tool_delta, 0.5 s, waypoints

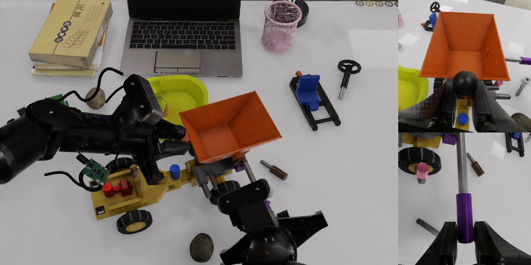R 120 629 245, 20 77 60, 88 -41 23, 16. L -37 559 365, 78 56 28, 34 0 -94, 14. Camera 726, 0 83 56, 100 0 0

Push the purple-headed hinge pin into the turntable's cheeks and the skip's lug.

R506500504502499496484 L500500500500500500486
